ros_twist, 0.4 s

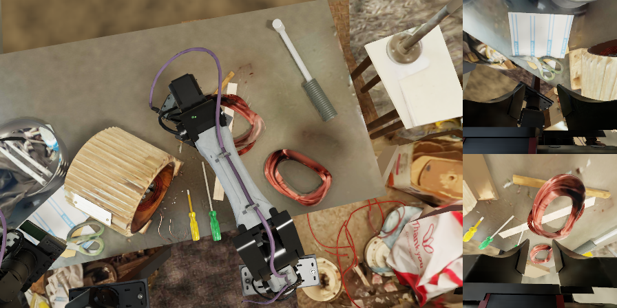R 383 -115 111, 17 5 -98, 81 -58 11, 52. L 151 309 145, 27 24 -93, 65 -76 0, 73. Camera 219 -134 923, 14 -1 -99, -14 -99 0

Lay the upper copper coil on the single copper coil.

right_twist: {linear: {x: -0.005, y: -0.006, z: 0.032}, angular: {x: 0.01, y: 0.00, z: 0.00}}
right_gripper: {position: 0.052}
left_twist: {linear: {x: 0.000, y: 0.000, z: 0.000}, angular: {x: 0.00, y: 0.00, z: 0.00}}
left_gripper: {position: 0.074}
